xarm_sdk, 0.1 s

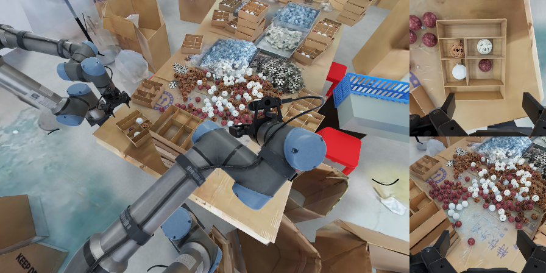R 382 -431 466, 35 61 -71, 87 -50 0, 87. L 110 176 194, 0 0 -100, -100 -6 0, 88. Camera 34 -604 987, 34 38 -86, 75 -67 0
right.set_servo_cartesian([381.8, -431.0, 466.0, -179.9, -44.8, 60.0])
right.set_gripper_position(847)
left.set_servo_cartesian([110.1, 176.3, 194.0, -180.0, -0.1, -86.4])
left.set_gripper_position(850)

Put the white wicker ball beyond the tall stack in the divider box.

finish()
